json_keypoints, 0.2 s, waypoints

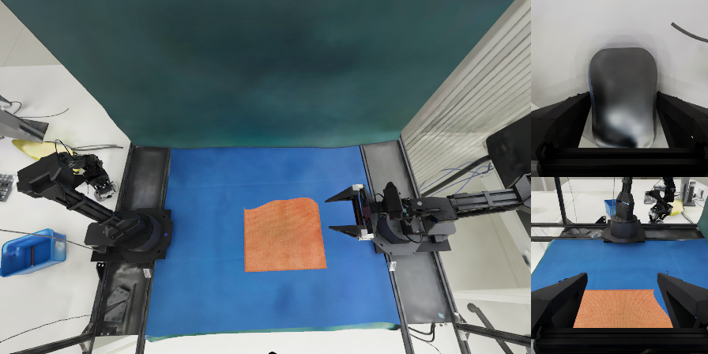R -5 -180 271, -2 100 -7, 100 2 0, 69. L 192 679 -2, -20 26 -95, 79 62 1, 59. Camera -176 3 944, 40 0 -92, -3 -100 -2
{"right": {"points": [-2.7, -300.1, 278.7, -48.9, -181.1, 270.8, 39.9, -179.7, 270.7]}, "left": {"points": [215.7, 647.5, 111.4, 223.3, 703.0, -1.8, 161.3, 654.5, -2.4]}}

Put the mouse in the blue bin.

{"left": {"points": [215.3, 646.4, 109.0, 204.9, 688.0, -4.6, 175.6, 664.7, -4.3]}}
